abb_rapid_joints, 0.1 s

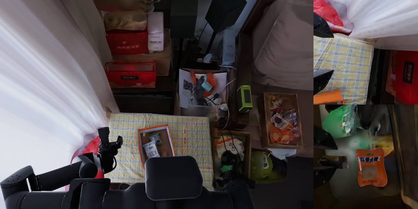R joints 26 -20 -2 -81 -123 -5 -51, 130 -370 -141, 1 6 -100, -97 25 1, 35. L joints 1 78 -51 -136 89 -1 57, 308 269 138, 56 4 -82, 16 -99 6, 64. Camera 36 45 1410, 35 0 -94, 4 -100 1
T_ROB_R: MoveAbsJ [25.8,-20.2,-1.6,-81.0,-122.8,-5.2,-51.1], vmax, fine, tool0;
T_ROB_R: g_MoveTo 35.0;
T_ROB_L: MoveAbsJ [0.7,77.9,-51.4,-136.0,89.2,-1.5,57.3], vmax, fine, tool0;
T_ROB_L: g_MoveTo 64.5;

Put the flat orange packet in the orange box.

T_ROB_R: MoveAbsJ [29.6,-23.0,-3.9,-83.7,-123.6,-3.6,-51.2], vmax, fine, tool0;
T_ROB_R: g_MoveTo 60.0;
T_ROB_L: g_MoveTo 65.3;
